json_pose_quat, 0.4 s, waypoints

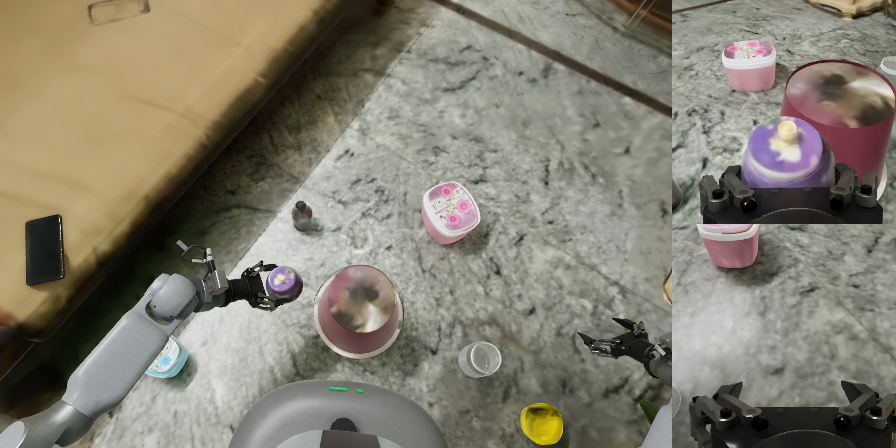R 419 -590 253, 49 24 -84, 48 -88 3, 97. L 416 185 292, 37 -68 -64, -88 -47 -1, 77. Camera 151 27 1391, 37 5 -93, 13 -99 0
{"right": {"position": [0.419, -0.590, 0.253], "rotation": [0.055, -0.927, -0.242, -0.280], "gripper": 0.097}, "left": {"position": [0.416, 0.185, 0.292], "rotation": [0.216, 0.774, -0.467, 0.368], "gripper": 0.077}}

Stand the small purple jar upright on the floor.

{"right": {"position": [0.415, -0.582, 0.250], "rotation": [0.060, -0.923, -0.253, -0.284]}, "left": {"position": [0.414, 0.232, 0.205], "rotation": [0.201, 0.796, -0.433, 0.372], "gripper": 0.036}}
